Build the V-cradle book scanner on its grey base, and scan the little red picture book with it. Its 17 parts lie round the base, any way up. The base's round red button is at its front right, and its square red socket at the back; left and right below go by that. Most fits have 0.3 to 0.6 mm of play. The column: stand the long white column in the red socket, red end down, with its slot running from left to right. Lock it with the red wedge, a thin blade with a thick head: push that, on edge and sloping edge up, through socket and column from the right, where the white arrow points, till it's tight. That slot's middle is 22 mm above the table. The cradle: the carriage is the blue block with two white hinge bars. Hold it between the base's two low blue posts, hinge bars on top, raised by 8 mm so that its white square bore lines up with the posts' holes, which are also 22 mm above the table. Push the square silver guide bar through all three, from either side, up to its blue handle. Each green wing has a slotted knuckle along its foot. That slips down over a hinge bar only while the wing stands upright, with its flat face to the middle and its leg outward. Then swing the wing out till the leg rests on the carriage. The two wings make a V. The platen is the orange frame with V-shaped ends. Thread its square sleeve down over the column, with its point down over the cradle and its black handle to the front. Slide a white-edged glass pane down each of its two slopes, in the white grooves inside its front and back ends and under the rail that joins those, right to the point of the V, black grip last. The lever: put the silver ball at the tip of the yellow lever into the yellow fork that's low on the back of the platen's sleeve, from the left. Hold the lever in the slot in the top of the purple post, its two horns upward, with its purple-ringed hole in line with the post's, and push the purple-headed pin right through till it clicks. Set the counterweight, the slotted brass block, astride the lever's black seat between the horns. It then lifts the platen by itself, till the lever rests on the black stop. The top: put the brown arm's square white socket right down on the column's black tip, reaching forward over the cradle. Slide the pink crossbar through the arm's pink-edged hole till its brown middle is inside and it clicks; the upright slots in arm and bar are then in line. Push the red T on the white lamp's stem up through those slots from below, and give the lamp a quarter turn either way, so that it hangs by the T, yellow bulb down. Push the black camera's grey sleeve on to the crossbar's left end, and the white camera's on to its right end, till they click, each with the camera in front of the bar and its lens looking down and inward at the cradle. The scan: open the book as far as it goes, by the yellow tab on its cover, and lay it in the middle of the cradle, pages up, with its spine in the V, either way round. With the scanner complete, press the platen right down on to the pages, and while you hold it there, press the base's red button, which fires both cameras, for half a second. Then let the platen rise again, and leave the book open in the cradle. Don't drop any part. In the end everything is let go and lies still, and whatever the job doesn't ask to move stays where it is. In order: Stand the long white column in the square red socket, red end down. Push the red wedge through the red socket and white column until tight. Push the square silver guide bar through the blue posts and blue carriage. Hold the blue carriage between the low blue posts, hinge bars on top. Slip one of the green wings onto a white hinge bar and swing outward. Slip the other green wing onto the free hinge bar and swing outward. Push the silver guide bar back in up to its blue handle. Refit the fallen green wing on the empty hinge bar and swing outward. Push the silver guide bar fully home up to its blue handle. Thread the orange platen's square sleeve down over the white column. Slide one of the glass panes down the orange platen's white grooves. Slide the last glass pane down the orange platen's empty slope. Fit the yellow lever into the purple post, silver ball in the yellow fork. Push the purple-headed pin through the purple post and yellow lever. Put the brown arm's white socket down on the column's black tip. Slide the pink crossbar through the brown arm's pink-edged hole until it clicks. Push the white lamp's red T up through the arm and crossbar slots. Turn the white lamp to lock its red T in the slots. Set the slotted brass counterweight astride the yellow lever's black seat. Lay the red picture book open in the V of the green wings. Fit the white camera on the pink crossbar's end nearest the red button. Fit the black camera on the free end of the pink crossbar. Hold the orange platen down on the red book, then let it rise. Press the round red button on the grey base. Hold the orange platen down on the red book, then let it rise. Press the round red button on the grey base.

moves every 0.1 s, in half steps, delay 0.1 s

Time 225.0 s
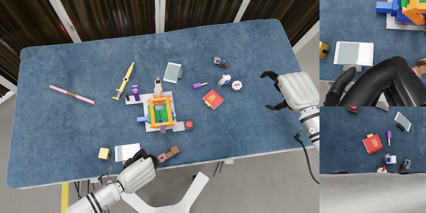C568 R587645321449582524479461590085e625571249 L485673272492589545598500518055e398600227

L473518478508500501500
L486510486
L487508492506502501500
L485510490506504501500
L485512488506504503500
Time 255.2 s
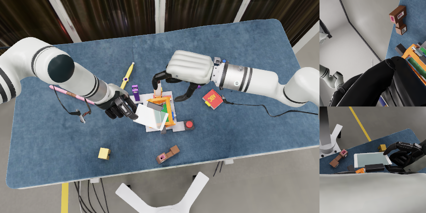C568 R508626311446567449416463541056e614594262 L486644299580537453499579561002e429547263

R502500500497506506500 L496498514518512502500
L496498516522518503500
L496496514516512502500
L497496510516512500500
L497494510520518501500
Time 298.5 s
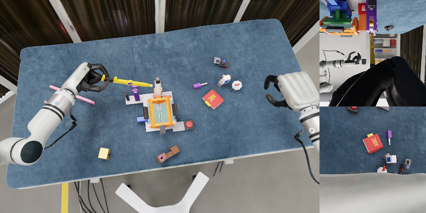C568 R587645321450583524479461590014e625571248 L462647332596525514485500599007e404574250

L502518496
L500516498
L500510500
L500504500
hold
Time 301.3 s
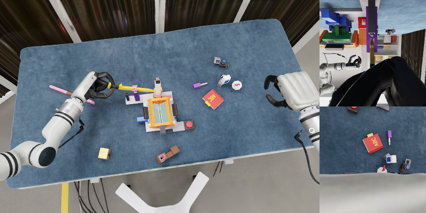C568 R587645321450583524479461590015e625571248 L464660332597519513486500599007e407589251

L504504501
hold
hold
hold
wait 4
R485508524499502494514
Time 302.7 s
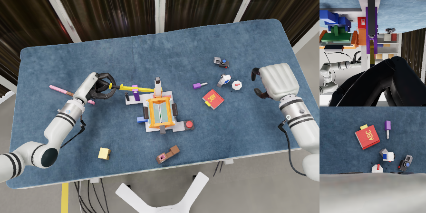C568 R580652331463590522476467591024e620576258 L465661332598517514486499599007e408591250

R460530515493498493500
R457542521490500485500
R438548524488498486500
R454532516493498493500
R454530514493496491500
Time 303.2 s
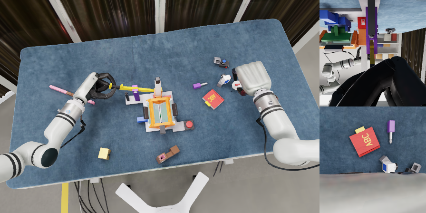C568 R570662336474595515473477594025e612582268 L465661332598517514486499599007e408591250

R451540520490498487500
R433542521490498487500
R452528514493498491500
R450526516495498493500
R451530522493500489500
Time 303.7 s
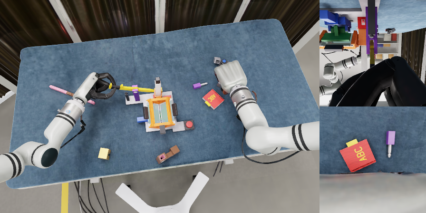C568 R560670340485599508470488595025e600587277 L465661332598517514486499599007e408591250

R437528518493498491500
R448522515495498491500
R469514508
R475510507497500496500
R477512509495500493500
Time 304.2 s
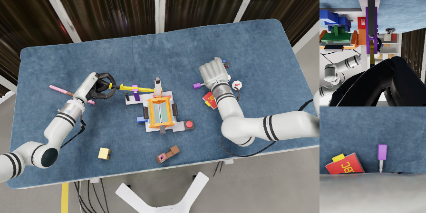C568 R550676344493600504470494595025e588590282 L465661332598517514486499599007e408591250

R468508510497498496500
R477508507
R481508506498500498500
R483508504497500496500
R481506504
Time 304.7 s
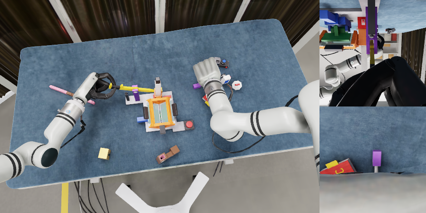C568 R546677347498600501470498595025e582591284 L465661332598517514486499599007e408591250

R481506504498498498500
R486508502499500496500
R490504501
R494502499
hold
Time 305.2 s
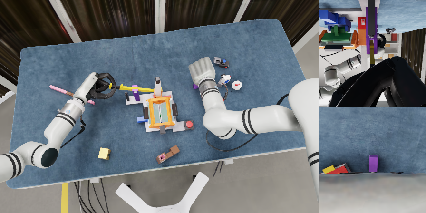C568 R543678348500600500470500595025e578592285 L465661332598517514486499599007e408591250

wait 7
R502516498
R504530499
R505534495
R504522497
R502516498
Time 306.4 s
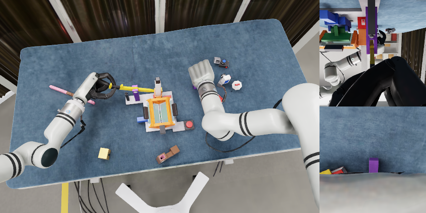C568 R543683347500600500470500595025e577595284 L465660332598517514486499599007e408591250

R502516500
R502518498
R502516498
R500514498
R500514498
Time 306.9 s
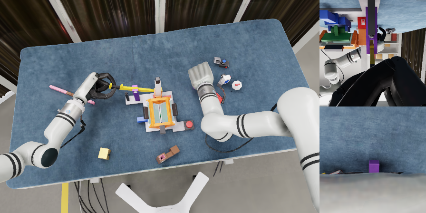C568 R543686348500600500470500595025e576598283 L465660332598517514486499599007e408591250

R498510500
R496506499
R498502500
hold
hold
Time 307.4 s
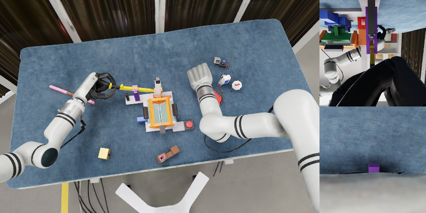C568 R543688347500600500470500595025e576599283 L465660332598517514486499599007e408591250

hold
R500500500498500500471
R500500500498500500471
R500498502500500500491
R500498502500500500491
R500498502500500500491
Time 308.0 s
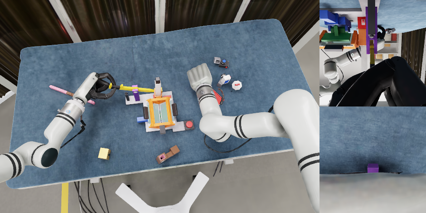C568 R542688347500600499470501595015e576598283 L465660332598517514486499599007e408591250

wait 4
R500478500500496500491
R500454500500494502491
R495430493502482502491
R490418483500470500491
R482412469498464500491
R477406463500464500491
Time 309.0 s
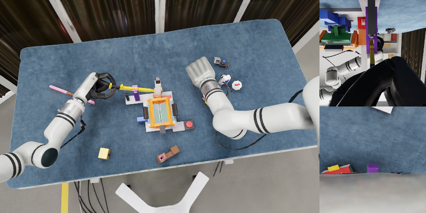C568 R540673344499600499455501589015e583585285 L465660332598517514486499599007e408591250

R465408457500464500491
R462412455498466498491
R452416453497466496491
R444418452497464496491
R436426451495464495491
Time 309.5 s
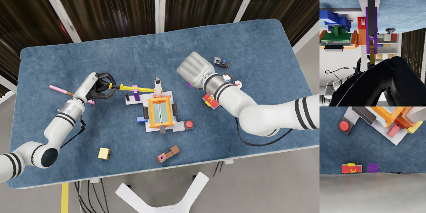C568 R531653334501600497431503572015e590563282 L465660332598517514486499599007e408591250

R432432451493466493491
R433448457493470491491
R438462466495474491491
R445472471495478493491
R441482474493476493491
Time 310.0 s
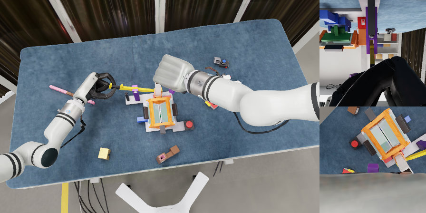C568 R512638321510599491413513548015e582544277 L465660332598517514486499599007e408591250

R437492474493476491491
R445498477493480491491
R444516479493478491491
R440530484493476491491
R444534485493476493491
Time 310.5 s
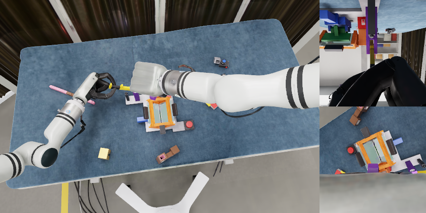C568 R498638316519597488407522529015e571541277 L465660332598517514486499599007e408591250

R453544492497476496491
R458558501499478496491
R460566499499480496491
R469568504500480498491
R479564507500480498491
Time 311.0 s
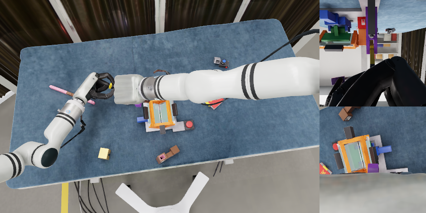C568 R486650315526596493404526508015e563553284 L465660332598517514486499599007e408591250

R489558509500486500491
R487546504500490500491
R494530501
R496522503500492500491
R499524508502490500491
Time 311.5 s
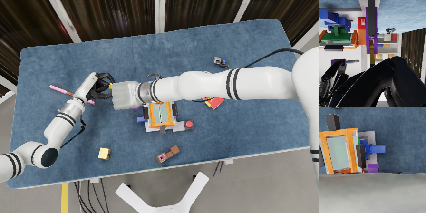C568 R482660318527596497404527497015e563567287 L465660332598517514486499599007e408591250

R501526504502492500491
R500520502502494500491
R498518502500494500491
R498518502500494500491
R500518502500494500491
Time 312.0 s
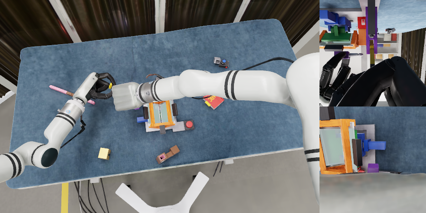C568 R482665319527596502404527491015e565574288 L465660332598517514486499599007e408591250

R500516502
R500510500
R500506498
R500504498
R500504498
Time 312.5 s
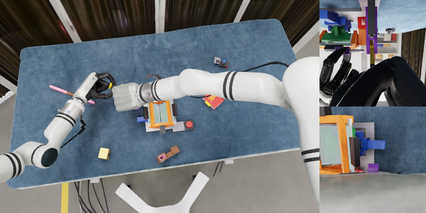C568 R482667320527596503404527489015e565577288 L465660332598517514486499599007e408591250

R500504498
R500504498
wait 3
R502500500502498500491
R504502502
R501502508
R498500514
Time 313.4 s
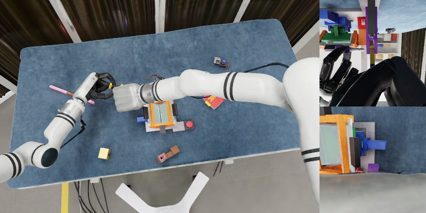C568 R482667320527596503404527488015e565578288 L465660332598517514486499599007e408591250

R498498512
R499498508
R499498510
R498498512
R498496514
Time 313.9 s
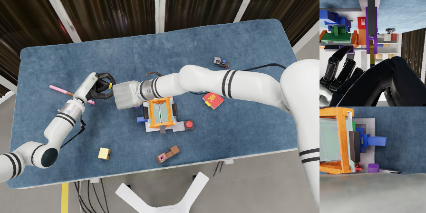C568 R482667322527596503404527488015e564579288 L465660332598517514486499599007e408591250

R498496516
R498496518
R497496520
R497496522
R497496520
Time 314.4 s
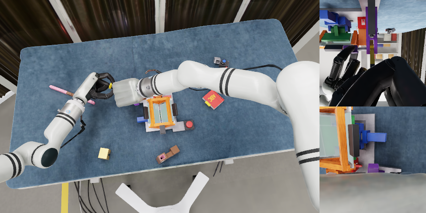C568 R482667325527596502405527488015e563580288 L465660332598517514486499599007e408591250

R498494518
R496494516
R496496516
R496496516
R498496514
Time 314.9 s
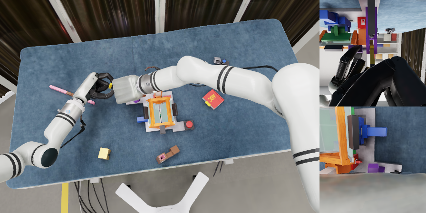C568 R481667327527596502405527487015e562582288 L465660332598517514486499599007e408591250

R500496512
R500496512
R500496512
R500496512
R501496510
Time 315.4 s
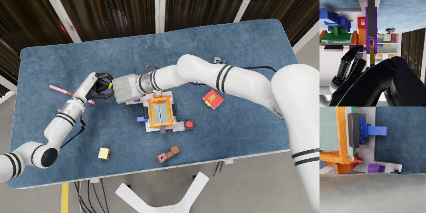C568 R481667327527596503405527487015e562582288 L465660332598517514486499599007e407591250

R501496510
R501496510
R501496510
R501496510
R505498511508500501491
R511498509512502502491
R511498509508502501491
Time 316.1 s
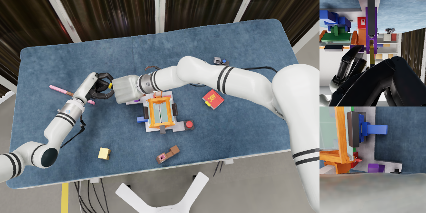C568 R481668328526596505405527487015e562582288 L465661332598517514486499599007e408591250

R500500500500500500491
R500500500
hold
hold
hold
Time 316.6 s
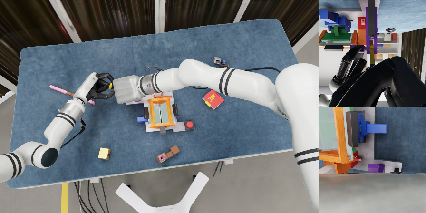C568 R482668328526596506404527488015e564582288 L465660332598517513487499599007e408591250

R502496500
R504492501498502500491
R500494502
R497494506500500502491
R497496510
R496496514
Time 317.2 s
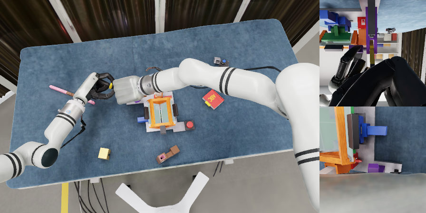C568 R482667327526596504404527488015e564582288 L465661332598517513487499599007e408591250

R500496512
R503496510
R501496508
R501496508
R501496508
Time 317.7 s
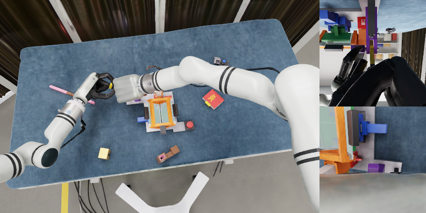C568 R482667328526597504404526488015e563583288 L465660332598517513487499599007e408591250

R501496508
R501496508
R501496508
R501496506
R501496506
R501496508
R499498510
R499498510
R499498508
R499498504
R499498504
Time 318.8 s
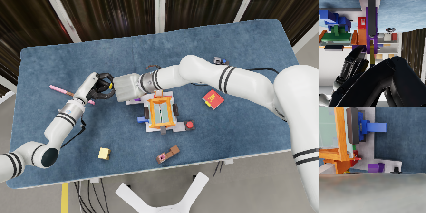C568 R482667329525597504404526488015e563583288 L465660332598517513487499599007e408591250

R499498504
R499498504
R499498504
R499498504
R499498504500500498523 L500500500500500500520
R499498504500500498523 L500500500500500500520
R500498502502500500511 L500500498500500500508
R501504490
R502504488
R499504490
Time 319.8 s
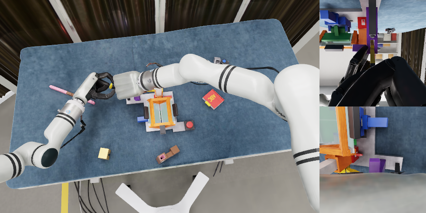C568 R482666331525597506404526489025e563583288 L465660332598517514486499599014e407591250

R499502494
R498488498 L484500498
R498478500 L470498496498500502500
R498480502 L474500497
R496482499 L482498498
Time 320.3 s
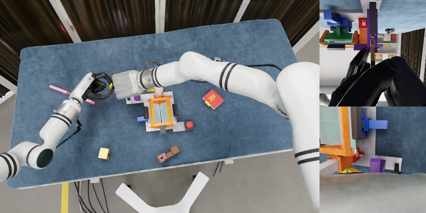C568 R482664330526597505404526489025e563581288 L461660332597518514486500599014e406589250

R492480499 L486498496
R492480501 L482496498
R494484499 L484496498
R496486498 L486498498
R494484497 L486498498
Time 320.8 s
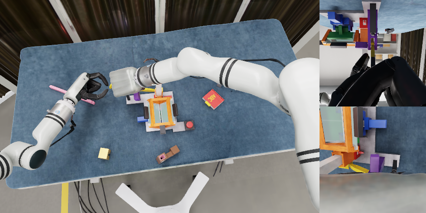C568 R480660330526596505404526488025e562578288 L458659331597518514486500599014e405588249

R494484499 L486498498
R496488499 L488498500
R498494500 L494498499
hold
hold
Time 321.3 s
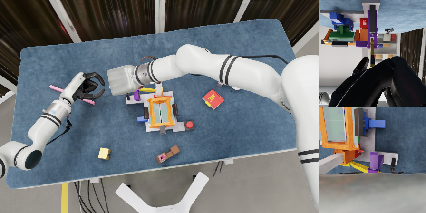C568 R479657330526596505404526488025e562575288 L455659331597518514486500599014e404587248

hold
hold
R501480494509510507500 L485490490511506509540
R502460488520520515500 L471478478519510521540
R519456480526520517500 L480468465523512525540
R532462474528520520500 L502464456523512525540
